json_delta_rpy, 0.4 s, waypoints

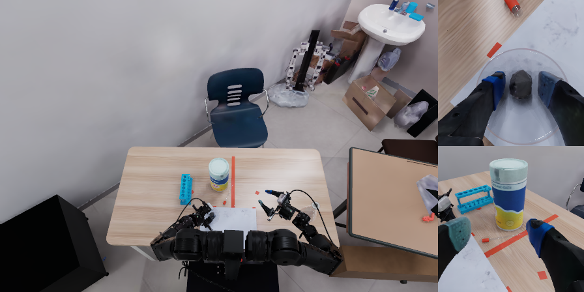R 270 -141 230, 59 80 -6, 80 -59 0, 56. L 252 113 19, 47 -58 -67, -78 -63 0, 31. Camera -186 32 1369, 54 3 -84, 3 -100 -2

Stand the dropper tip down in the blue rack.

{"right": {"position": {"x": 0.1, "y": 0.1, "z": -0.1}, "rotation": {"roll": -0.2, "pitch": -0.4, "yaw": -0.6}}, "left": {"position": {"x": -9.0, "y": 11.3, "z": 18.7}, "rotation": {"roll": -0.6, "pitch": 0.0, "yaw": 0.2}, "grip": 0.35}}
